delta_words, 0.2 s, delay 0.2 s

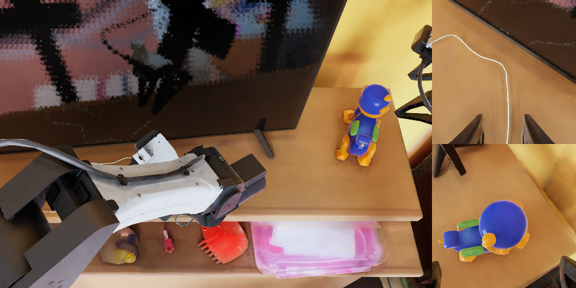R 359 560 419, -55 80 25, 46 3 89, 91. L -85 680 312, -55 62 56, 69 -4 72, 31. Camera 721, 4 87 48, 100 -4 0

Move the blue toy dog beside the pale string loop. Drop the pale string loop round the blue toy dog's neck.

R up 4 away 7 tipaway 2 ccw 1 tipleft 1 close 1 L right 5 up 2 away 4 tipaway 2 tipleft 1 close 1
